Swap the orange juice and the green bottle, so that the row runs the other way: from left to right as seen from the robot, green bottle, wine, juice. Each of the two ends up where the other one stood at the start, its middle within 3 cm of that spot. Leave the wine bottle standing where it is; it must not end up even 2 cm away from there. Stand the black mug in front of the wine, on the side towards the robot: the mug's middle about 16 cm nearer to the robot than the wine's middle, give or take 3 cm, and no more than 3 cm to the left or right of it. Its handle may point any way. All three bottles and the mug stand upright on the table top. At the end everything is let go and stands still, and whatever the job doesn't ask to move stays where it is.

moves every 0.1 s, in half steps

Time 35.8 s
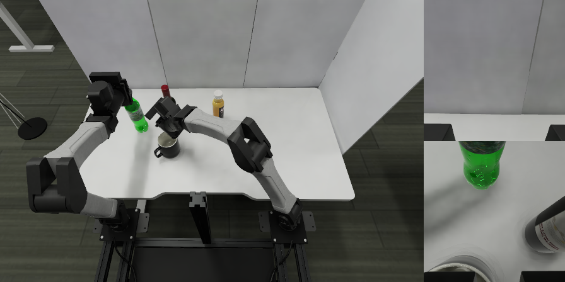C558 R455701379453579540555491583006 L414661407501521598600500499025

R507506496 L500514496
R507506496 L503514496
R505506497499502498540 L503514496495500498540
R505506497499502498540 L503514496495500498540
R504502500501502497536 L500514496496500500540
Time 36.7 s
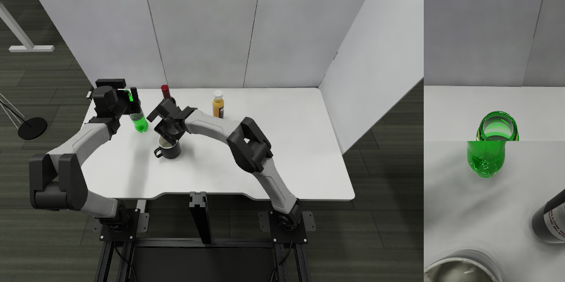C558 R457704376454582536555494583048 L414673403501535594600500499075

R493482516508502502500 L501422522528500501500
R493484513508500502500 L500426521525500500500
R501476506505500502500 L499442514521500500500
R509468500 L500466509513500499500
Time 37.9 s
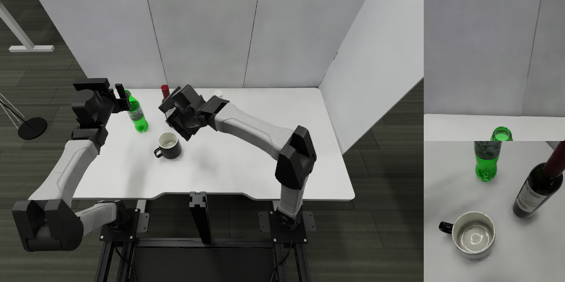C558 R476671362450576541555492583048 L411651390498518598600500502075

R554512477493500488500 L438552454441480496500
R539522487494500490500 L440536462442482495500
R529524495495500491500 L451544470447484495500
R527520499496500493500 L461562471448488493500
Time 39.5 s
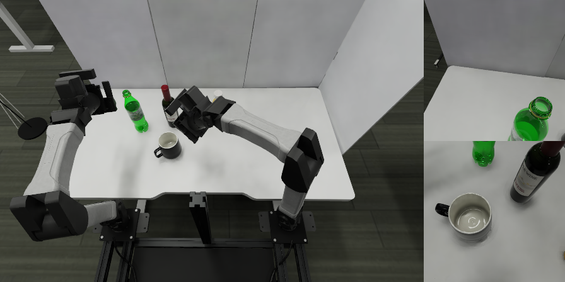C558 R482673361454580539555491583048 L400654384488548587599500514075

L498496501
L498496501
L498496501
L498496501
L498496501
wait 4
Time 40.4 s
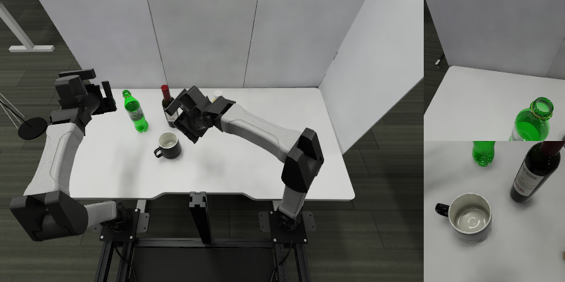C558 R482673361454580539555491583048 L400654384487548587599500515075

hold
hold
hold
hold
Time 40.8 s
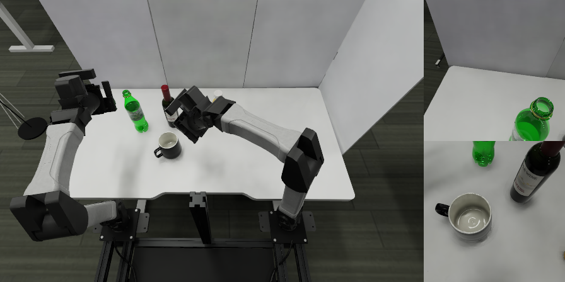C558 R482673361454580539555491583048 L400654384487548587599500515075

hold
hold
hold
hold
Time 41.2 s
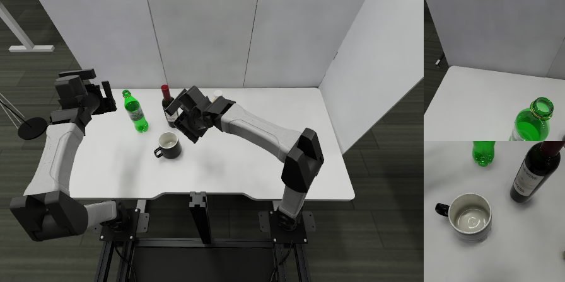C558 R482673361454580539555491583048 L400654384487548587599500515075

done
